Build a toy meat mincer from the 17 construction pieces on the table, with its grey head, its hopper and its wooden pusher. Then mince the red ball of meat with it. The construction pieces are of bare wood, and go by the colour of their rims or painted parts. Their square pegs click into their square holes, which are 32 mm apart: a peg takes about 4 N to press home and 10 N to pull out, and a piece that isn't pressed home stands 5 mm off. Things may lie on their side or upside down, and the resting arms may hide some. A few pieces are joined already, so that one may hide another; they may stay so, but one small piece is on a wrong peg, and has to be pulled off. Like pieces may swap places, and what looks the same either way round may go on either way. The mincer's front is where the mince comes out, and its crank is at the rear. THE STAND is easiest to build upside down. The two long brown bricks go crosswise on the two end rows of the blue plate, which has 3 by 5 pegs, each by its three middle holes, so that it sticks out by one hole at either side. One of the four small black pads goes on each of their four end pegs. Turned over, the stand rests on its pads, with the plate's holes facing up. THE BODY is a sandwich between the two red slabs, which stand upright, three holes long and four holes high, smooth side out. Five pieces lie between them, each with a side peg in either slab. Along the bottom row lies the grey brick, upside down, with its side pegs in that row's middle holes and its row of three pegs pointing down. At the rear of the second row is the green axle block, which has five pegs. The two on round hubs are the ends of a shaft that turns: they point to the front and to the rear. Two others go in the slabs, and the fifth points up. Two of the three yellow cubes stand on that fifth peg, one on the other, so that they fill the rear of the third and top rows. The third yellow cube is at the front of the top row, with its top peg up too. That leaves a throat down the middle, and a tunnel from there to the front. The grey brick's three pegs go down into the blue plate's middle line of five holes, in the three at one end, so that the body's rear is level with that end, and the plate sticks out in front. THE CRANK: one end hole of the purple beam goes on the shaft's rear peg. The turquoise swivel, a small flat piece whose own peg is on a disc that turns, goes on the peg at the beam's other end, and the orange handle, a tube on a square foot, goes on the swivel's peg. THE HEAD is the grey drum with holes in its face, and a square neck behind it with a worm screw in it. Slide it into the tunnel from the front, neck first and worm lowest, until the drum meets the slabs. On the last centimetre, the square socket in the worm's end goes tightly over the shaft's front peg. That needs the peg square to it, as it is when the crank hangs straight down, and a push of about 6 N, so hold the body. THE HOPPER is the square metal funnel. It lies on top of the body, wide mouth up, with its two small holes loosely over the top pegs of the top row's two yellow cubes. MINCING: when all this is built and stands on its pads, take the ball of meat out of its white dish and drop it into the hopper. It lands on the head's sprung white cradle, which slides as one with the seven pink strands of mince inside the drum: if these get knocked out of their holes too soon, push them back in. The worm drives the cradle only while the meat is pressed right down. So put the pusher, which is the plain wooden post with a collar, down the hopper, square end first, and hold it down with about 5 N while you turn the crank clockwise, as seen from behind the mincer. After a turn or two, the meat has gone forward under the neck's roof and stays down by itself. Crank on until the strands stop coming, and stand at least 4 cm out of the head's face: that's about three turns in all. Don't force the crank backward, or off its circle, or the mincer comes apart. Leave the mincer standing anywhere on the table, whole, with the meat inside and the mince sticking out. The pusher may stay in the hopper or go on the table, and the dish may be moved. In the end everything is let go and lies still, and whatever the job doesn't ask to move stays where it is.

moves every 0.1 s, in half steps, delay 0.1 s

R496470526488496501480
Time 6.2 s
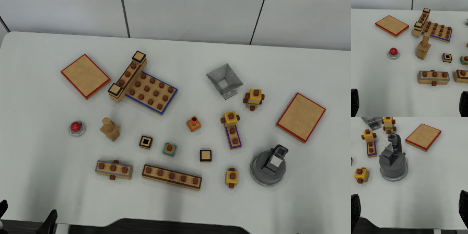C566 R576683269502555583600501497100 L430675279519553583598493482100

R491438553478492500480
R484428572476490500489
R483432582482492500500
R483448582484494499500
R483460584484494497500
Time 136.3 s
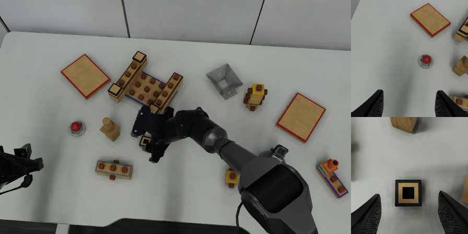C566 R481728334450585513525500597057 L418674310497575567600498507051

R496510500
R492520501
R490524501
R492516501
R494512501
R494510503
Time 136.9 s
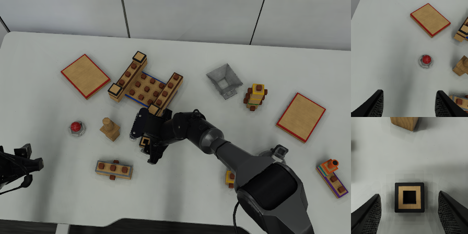C566 R480732334450586513525500597057 L418674310497575567600498507051

R494514503
R494516503
R494516501
R496510500
R498504500
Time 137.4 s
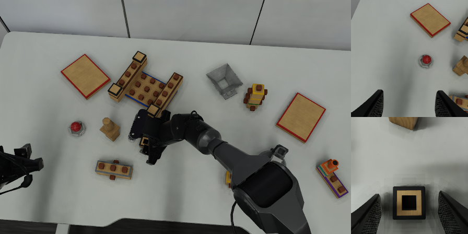C566 R479735334450586513525500597057 L418674310497575567600498507051

hold
hold
R498498500500502500460
R500498500500502500460
R500498500498502500460
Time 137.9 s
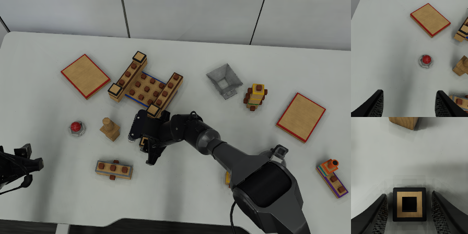C566 R479735334450586513525500597037 L418674310497575567600498507051

R500500500498500500471
R500500500500500500471
R502500500498500500471
hold
R502502498
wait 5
R500474502
R500450502502500500490
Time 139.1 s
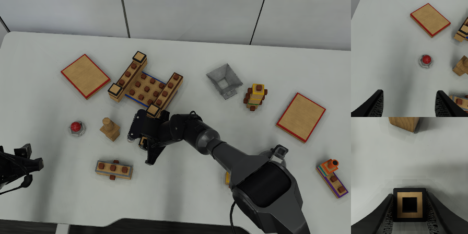C566 R478735334449585513525500597030 L418674310497575567600498507051

R499426514510498501490
R501410530522498502490
R502404540528496504490
R502406546532498503490
R505408552536498503490
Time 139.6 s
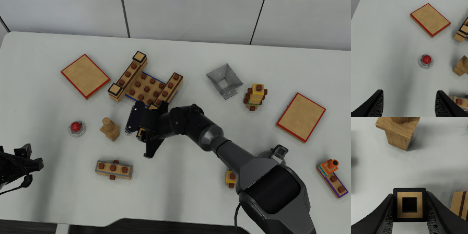C566 R477721338448583519523492597030 L418674310497575567600498507051

R509414551536498503490
R511412555538498503490
R515410559542498502490
R515420553538498501490
R519418555542496498490
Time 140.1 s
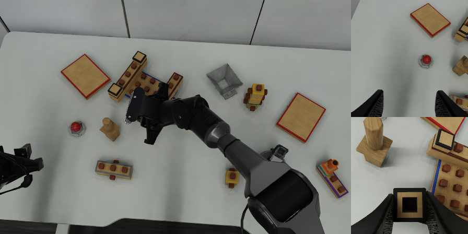C566 R478708346446577533522475594030 L418674310497575567600498507051

R521414554546496496490
R518426547540496496490
R520418548542498496490
R522412548544498496490
R520424540538498497490
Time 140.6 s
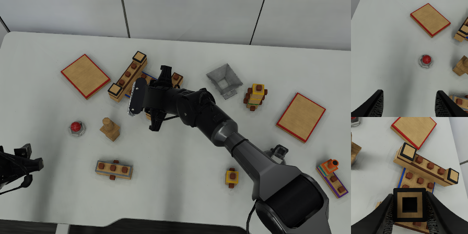C566 R481695355447569550518452586030 L418674310497575567600498507051

R522418542542496496490
R524410544546496494490
R521424534538498495490
R523418534540498494490
R525408534543496492490
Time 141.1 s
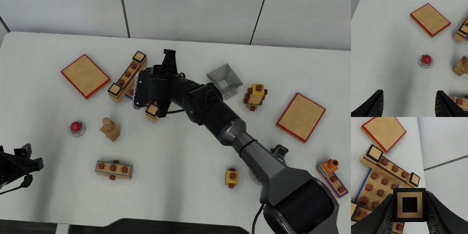C566 R484683361447559562513434574030 L418674310497575567600498507051

R521424528538498495490
R523416528541496492490
R525408528545496492490
R526398526551496489490
R530392523553496487490
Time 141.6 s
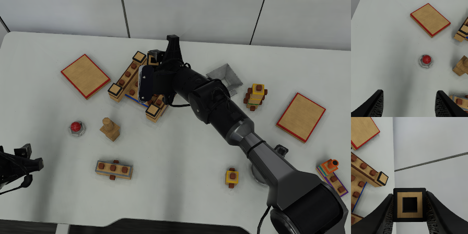C566 R488670366448545573506417555030 L418674310497575567600498507051

R530394517553496485490
R529400511553494483490
R529408505550494479490
R528414502548494478490
R522438498535496485490
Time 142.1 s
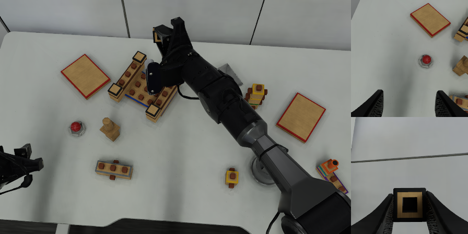C566 R492653369448527581494404527030 L418674310497575567600498507051

R512444497530496493490
R504446496528496500490
R502446496526494502490
R502448496524494504490
R505454493522496500490
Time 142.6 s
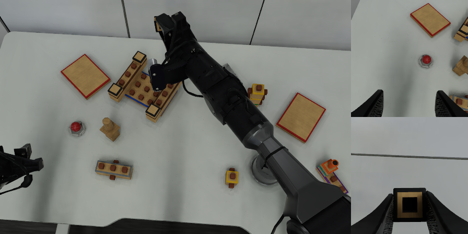C566 R493645370447515583490401512030 L418674310497575567600498507051

R509460491520496496490
R511464489519496492490
R511466489519496492490
R511468489517496492490
R511470491517496492490
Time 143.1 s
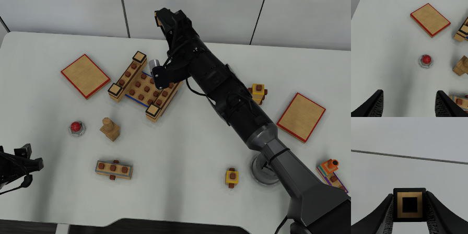C566 R494640369446510584485401502030 L418674310497575567600498507051

R509474491512498495490
R505478492510498499490
R503484494506498501490
R503486494
R503486494
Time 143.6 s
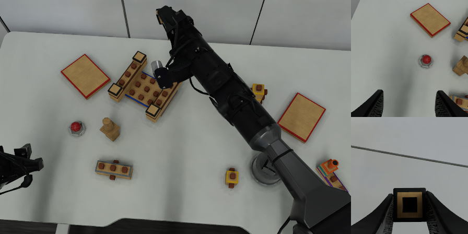C566 R494639369446508584482402498030 L418674310497575567600498507051

R503486494
R502488496
R502492498
R500496498
hold
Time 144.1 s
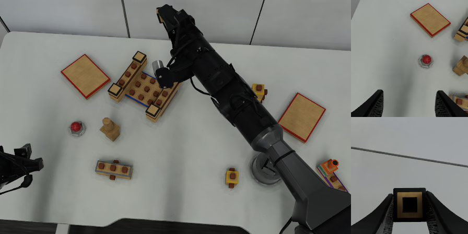C566 R495637368445506583484401496030 L418674310497575567600498507051

R503482492513498491490
R507464483526494482490
R506452475538492477490
R503450470542490474490
R499456464542490474490
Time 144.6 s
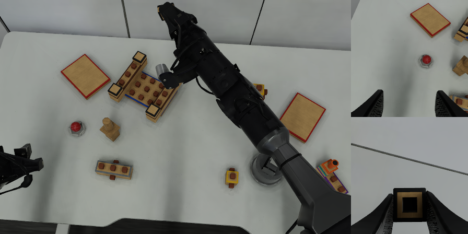C566 R496632365442499582476404483031 L418674310497575567600498507051

R499462462542488472490
R494470458542488472490 L527506506495502484500
R494476456540486470490 L551510510489506471500
R492486451540486470490 L573510510487508461500
R489492449538486471490 L585508511484508455500
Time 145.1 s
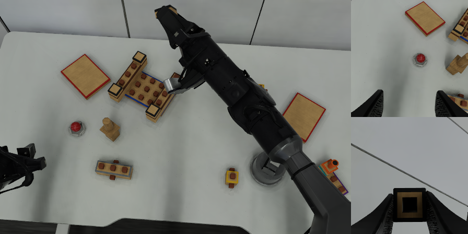C566 R495624357434488574464418455031 L422674310503576565599490507051

R487502445537484469490 L587506508482508455500
R487508443535482469490 L587502506482508455500
R487520439533480467490 L587498504482508455500
R484528437533480467490 L589494502480508454500
R484540433531478467490 L588490500480508454500
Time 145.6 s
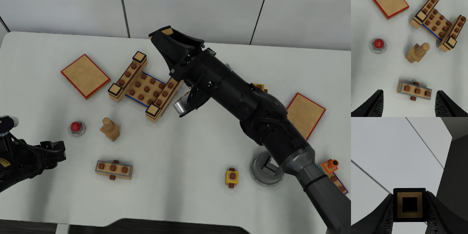C566 R493626344420487559457442430031 L439675312531578555592460504051

R486550431529476465490 L590488498478510456500
R488560431525476468490 L584484497480510458500
R490566435519476470490 L578482497481508462500
R491556447516480476490 L562484497483506469500
R494560452512482477490 L558482495483506471500
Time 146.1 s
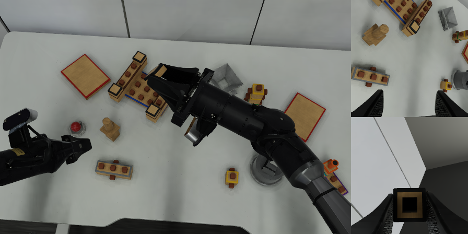C566 R490635330410495544461461417031 L452674311552573544580440506051

R496564454508482477490 L556482495483506471500
R498572452506480477490 L558480495483508471500
R500578452504480480490 L558476495483508469500
R500580454500482480490 L558476493483508469500
R502582456498484482490 L558474493481508470500
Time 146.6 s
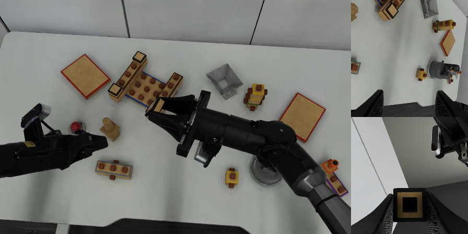C566 R490651318405508529470469410031 L463671311567566534567426511051

R502556472499490486490 L542480494486506479500
R502558474497490488490 L542478494486506479500
R504566474493490487490 L544476494486508477500
R505580467491488487490 L549474492484508473500
R504562478493492489490 L539478492486506479500
